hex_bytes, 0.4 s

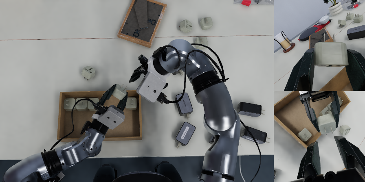R -2 738 266, -58 80 -14, -77 -49 41, 26. L -49 790 260, 45 4 89, 78 47 -42, 36. Camera 917, 0 95 31, 100 0 0

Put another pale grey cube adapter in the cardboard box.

80482A86B7EF83380EAD38318097BA7DA87C85DB17
